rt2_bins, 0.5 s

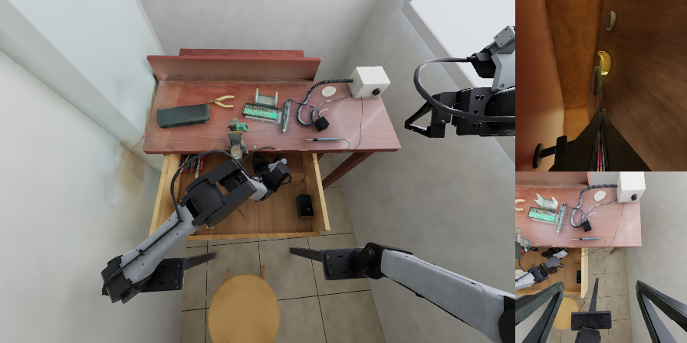R 268 -360 318, 48 -2 -88, -2 -100 2, 98. L 424 -30 -109, 91 22 -35, -30 -22 -93, 4. Camera 70 5 574, 39 -5 -92, -5 -100 3

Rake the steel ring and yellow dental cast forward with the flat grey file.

0 128 128 128 128 128 128 0 135 129 125 128 134 122 255
